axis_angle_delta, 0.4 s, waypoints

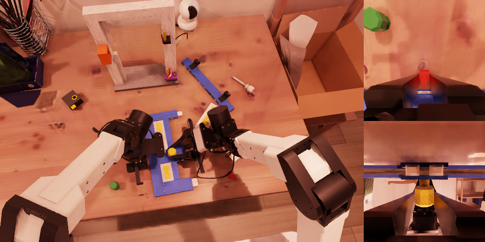R 359 -12 44, -4 94 -34, -100 -4 0, 26. L 354 100 17, 0 0 -100, 100 4 0, 16. Camera 152 -4 752, 40 -7 -91, -16 -99 0

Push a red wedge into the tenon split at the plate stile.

right position: 0.3 -0.6 -1.9; rotation: -0.82 0.26 -0.51 4.9; gripper: 0.0
left position: 0.0 -0.1 0.3; rotation: -0.10 0.22 0.97 0.3; gripper: 0.0
